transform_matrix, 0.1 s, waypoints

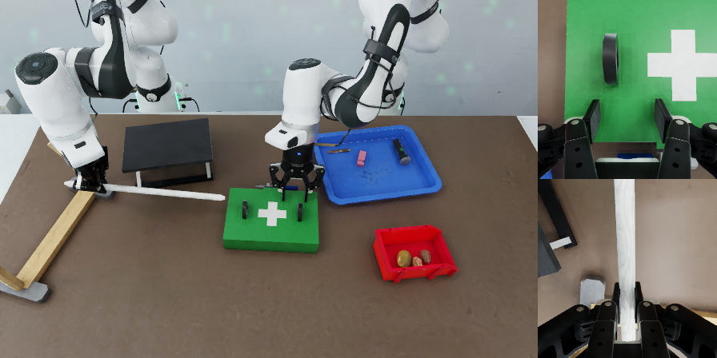R 519 -424 126, 1 -3 -100, 99 -13 2, 15. L 512 56 65, 40 -3 -92, -6 -100 1, 55. Camera 1034 -25 847, -60 1 -80, 1 100 1
right matrix: 0.127 0.992 0.013 0.519 0.992 -0.127 -0.026 -0.424 -0.024 0.016 -1.000 0.126; gripper: 0.015
left matrix: 0.915 -0.063 0.399 0.512 -0.055 -0.998 -0.031 0.056 0.400 0.007 -0.917 0.065; gripper: 0.055

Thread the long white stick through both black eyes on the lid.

right matrix: 0.105 0.994 0.005 0.529 0.994 -0.105 -0.002 -0.407 -0.001 0.005 -1.000 0.080; gripper: 0.000
left matrix: 0.924 -0.076 0.375 0.513 -0.073 -0.997 -0.023 0.058 0.375 -0.006 -0.927 0.034
